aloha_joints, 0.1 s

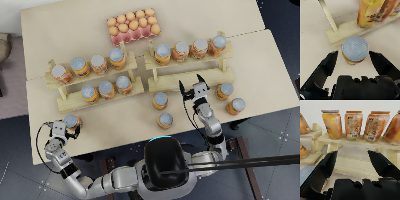R joints -18 -29 -16 -38 43 55 -8, 345 -177 150, 96 18 -20, 18 -98 -1, 74. L joints -3 58 30 10 -23 31 -58, 260 351 73, 73 -32 -61, -40 -92 1, 78. Camera 12 48 1270, 24 -4 -97, -17 -99 0
[-0.055, 1.014, 0.529, 0.174, -0.396, 0.537, -1.011, 0.95, -0.318, -0.503, -0.283, -0.667, 0.745, 0.966, -0.148, 0.91]

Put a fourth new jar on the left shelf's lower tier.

[-0.097, 0.989, 0.472, 0.201, -0.376, 0.518, -0.982, 0.96, -0.318, -0.503, -0.283, -0.667, 0.745, 0.966, -0.148, 0.91]
